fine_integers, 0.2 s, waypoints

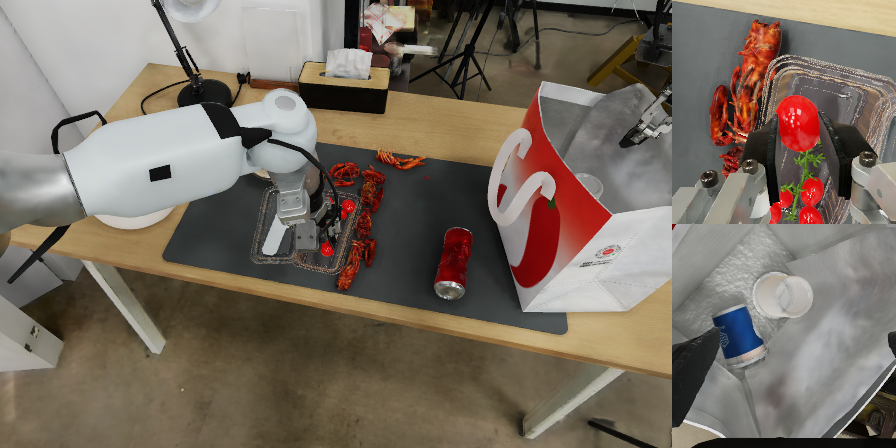R 702 -359 337, 33 4 -94, 81 -52 26, 98. L 568 84 80, 8 -17 -98, -21 96 -18, 22. Camera 136 -28 753, 58 12 -80, 20 -98 0
70217,-35880,33729,25869,14685,4633,9826,56812,8374,8031,-3384,30511,-2776,2234

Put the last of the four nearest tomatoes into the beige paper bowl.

70215,-35871,33726,25882,14678,4636,9834,56609,8560,7996,-3344,30546,-2726,2020
